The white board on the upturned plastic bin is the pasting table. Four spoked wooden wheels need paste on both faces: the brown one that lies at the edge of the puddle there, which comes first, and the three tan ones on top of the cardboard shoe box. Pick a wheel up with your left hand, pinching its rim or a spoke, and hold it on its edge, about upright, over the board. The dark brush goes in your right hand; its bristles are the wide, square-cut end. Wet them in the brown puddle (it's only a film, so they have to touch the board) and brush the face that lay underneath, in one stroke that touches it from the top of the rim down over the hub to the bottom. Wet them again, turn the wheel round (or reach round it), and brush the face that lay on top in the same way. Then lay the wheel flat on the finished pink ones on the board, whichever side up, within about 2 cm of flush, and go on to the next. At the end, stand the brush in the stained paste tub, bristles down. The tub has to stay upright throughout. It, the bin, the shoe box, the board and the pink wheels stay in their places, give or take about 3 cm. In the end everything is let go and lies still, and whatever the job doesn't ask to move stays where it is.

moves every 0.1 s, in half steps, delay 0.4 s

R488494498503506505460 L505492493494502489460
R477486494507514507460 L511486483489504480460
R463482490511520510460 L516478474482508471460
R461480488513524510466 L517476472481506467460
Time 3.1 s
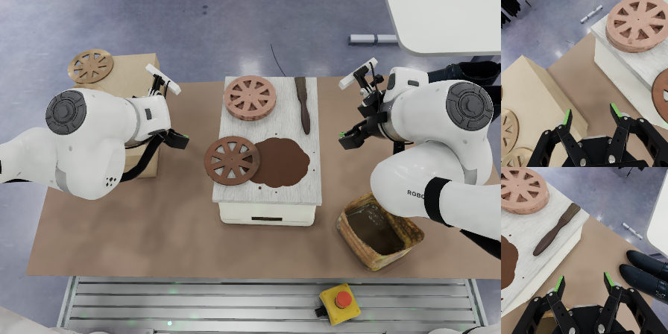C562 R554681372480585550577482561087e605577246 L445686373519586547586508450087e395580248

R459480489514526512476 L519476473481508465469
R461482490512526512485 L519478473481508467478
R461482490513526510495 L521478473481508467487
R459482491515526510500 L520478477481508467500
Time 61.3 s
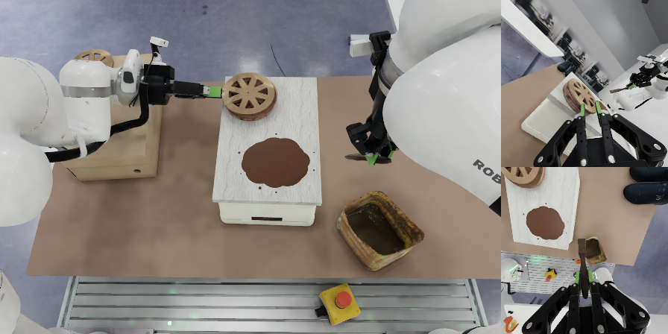C562 R548638326500600498598501520020e607582224 L477671390600507495503418443028e409594297

L434484497498498502500
L433486499495496503500
L436486498493494505500
L434490497493494507500
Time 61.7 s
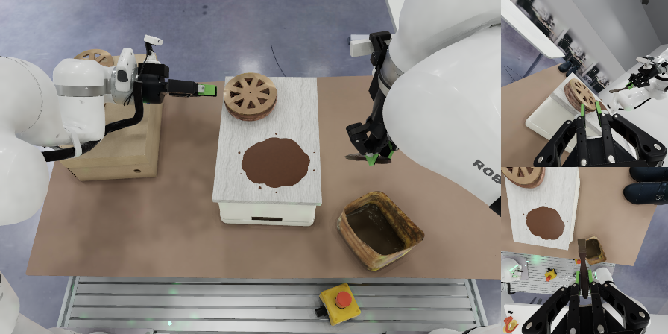C562 R548638326500600498598501520020e607582224 L471669391600507496504418443028e408594297

L434490497493494507500
L434490497491492507500
L435490500491492507500
L436490498491492507500
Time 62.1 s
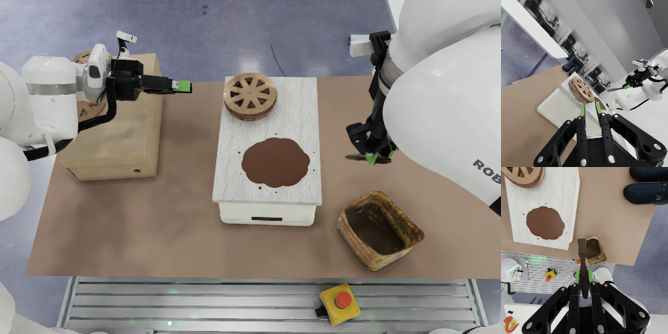C562 R548638326500600498598501520020e607582224 L457667391600510500508416446028e403592295

L435492500491492509500
L433494499493492507500
L433494499493494507500
L433498499493494507500
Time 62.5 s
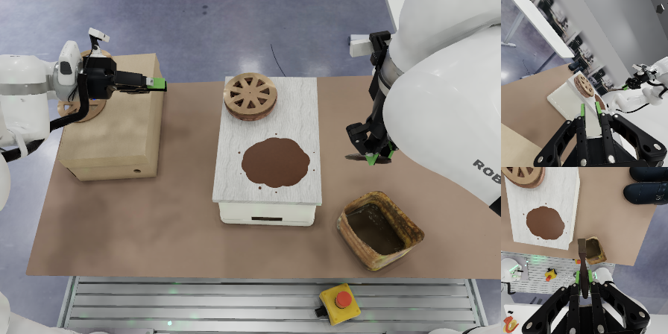C562 R548638326500600498598501520020e607582224 L443665392599514505515414452028e399590291

L435500502493496507500
L433502499493496505500
L433506499493496503500
L433508501493496503500
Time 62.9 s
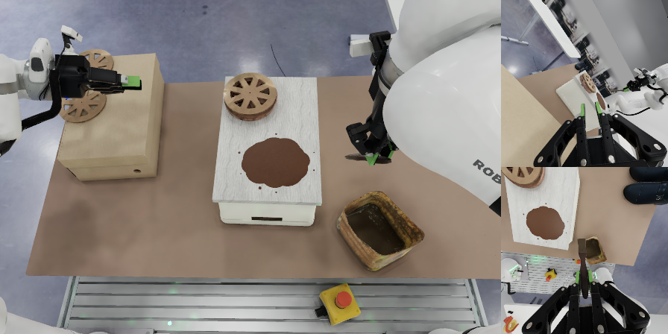C562 R548638326500600498598501520020e607582224 L428664392598520510522412458028e396589289

L435510502495496503500
L435512502495498503500
L435514500495498503500
L435516500
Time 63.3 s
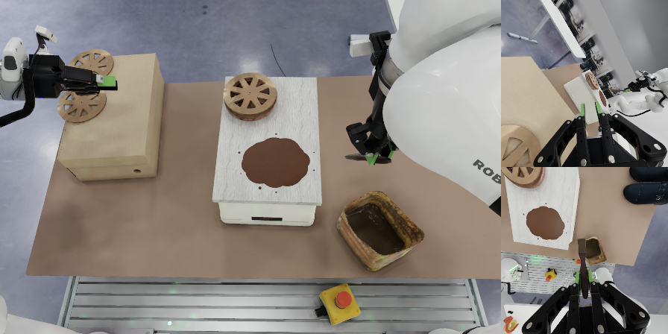C562 R548638326500600498598501520020e607582224 L414664393596523513527411463028e393590290

L435518500497498504500
L435520500
L437518502498500502500
L437518502498500502500
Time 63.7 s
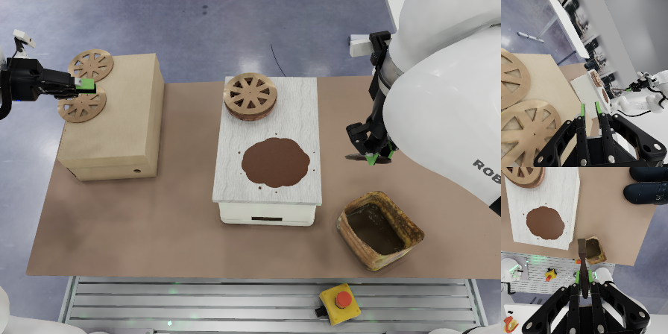C562 R548638326500600498598501520020e607582224 L400667394595526515530411466028e390592295

L435520502498498502500
L435520500498498502500
L437518500
L464510500
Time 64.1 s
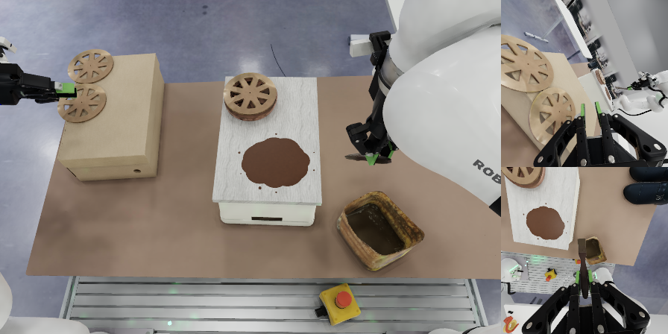C562 R548638326500600498598501520020e607582224 L386671394595528517532411468028e386597301

L469508501498500502500
L469508503
L469510501
L476508500
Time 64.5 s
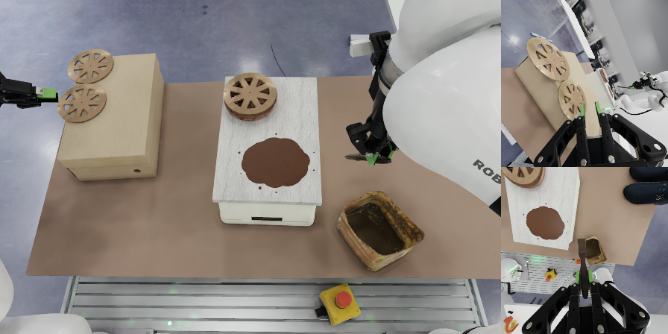C562 R548638326500600498598501520020e607582224 L373675394594529518533410470028e381602306

L481506503498500502500
L484502501
L486502500
L488504500
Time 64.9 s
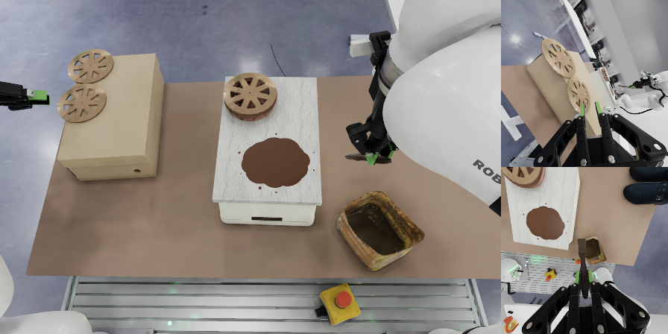C562 R548638326500600498598501520020e607582224 L367677394594529518534410471028e378606308

L490504500
L490500500
L489500502
L490502500
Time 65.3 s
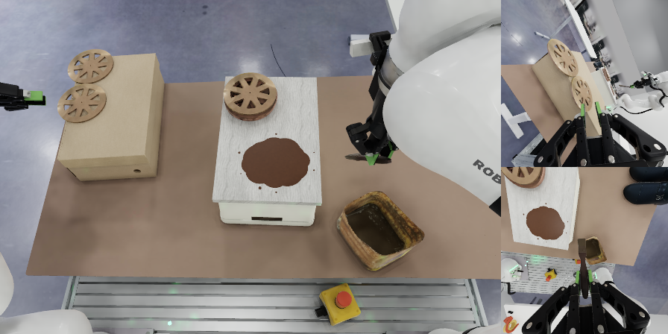C562 R548638326500600498598501520020e607582224 L364678395594530518534410472028e376607309

L490502500
L490502500
L492500501
hold
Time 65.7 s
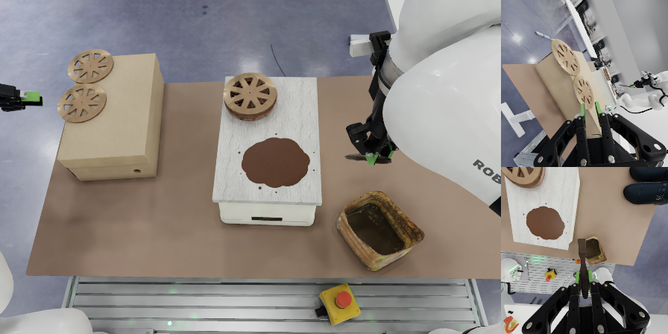C562 R548638326500600498598501520020e607582224 L361679395594530518534410472028e375609310

hold
hold
hold
hold
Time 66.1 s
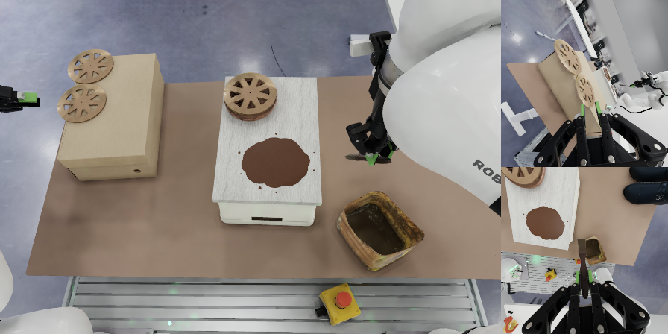C562 R548638326500600498598501520020e607582224 L360680395594530518534410472028e373610311

L504506501493498493508
L508514501486496484508
L508524503482496475506
L506524503480496473500
L507522505480496473500
L509520506480496473500
L514520504482496475500
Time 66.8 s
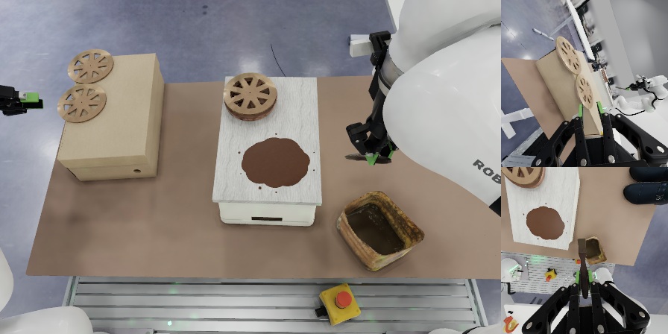C562 R548638326500600498598501520020e607582224 L361681395596524517527406479036e372612312

L515518504483496477500
L519508505492498489500
L523502508
L514498504
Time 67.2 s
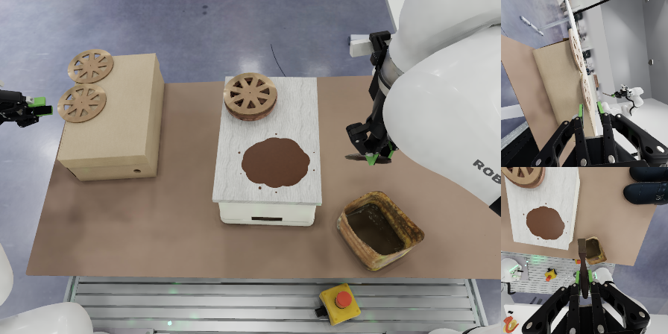C562 R548638326500600498598501520020e607582224 L363687395598506518508400495036e368620315

L514500502
L512504500
L510502502
L512502502
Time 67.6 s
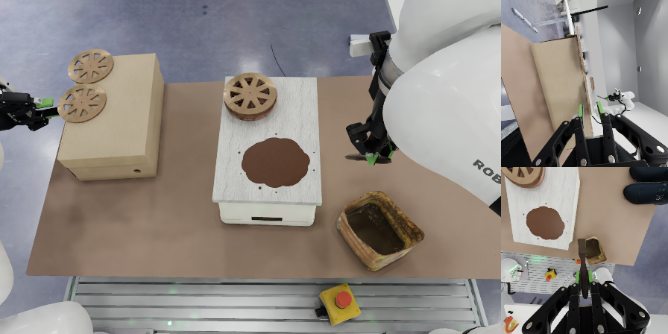C562 R548638326500600498598501520020e607582224 L367688397598500519500400500036e367622317

L510500500
L516502501
L516502503
L510502502
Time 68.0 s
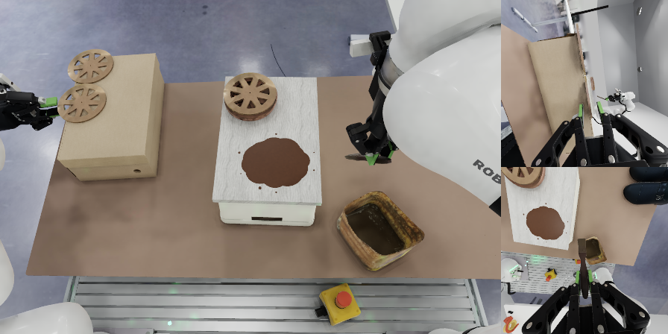C562 R548638326500600498598501520020e607582224 L369688397598500519500400500036e368621317

hold
hold
hold
L500500500500500500464
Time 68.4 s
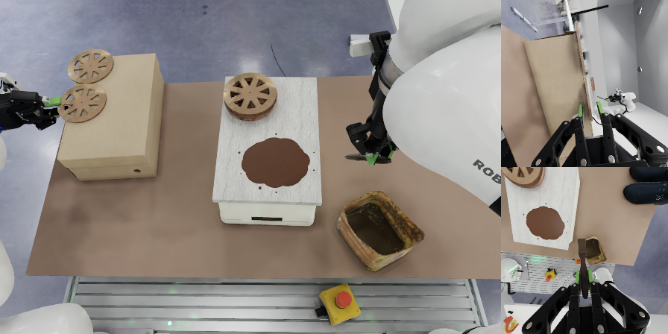C562 R548638326500600498598501520020e607582224 L372688397598500519500400500036e370620317

L500500500500500500464
L500500500500500500466
L500500500498500500476
L500500500498500500485
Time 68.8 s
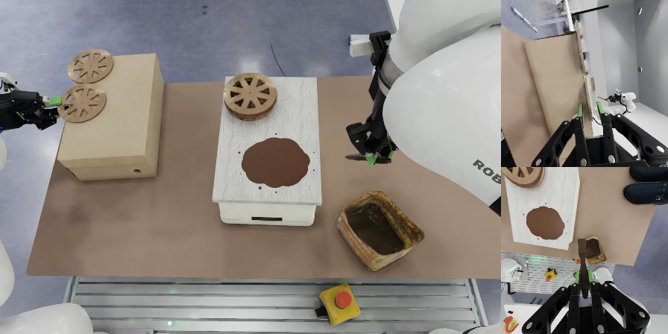C562 R548638326500600498598501520020e607582224 L372688397598500519500400500035e370620317

L500500500500500500493
L502480498500500500494
L502460498498500500494
L517440495494500499494
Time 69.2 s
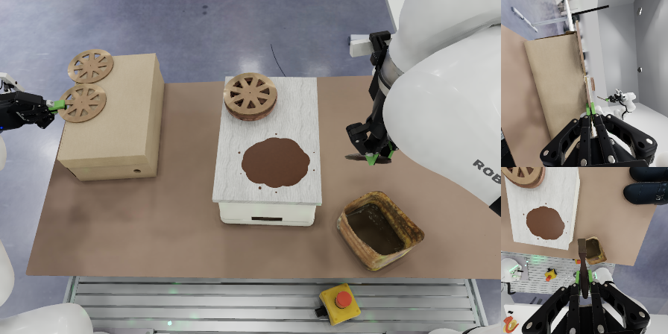C562 R548638326500600498598501520020e607582224 L372688397598500519500400500006e370620316

L532440493490500500494
L531464495492500501494
L535472494488498500494
L542472489482498497494
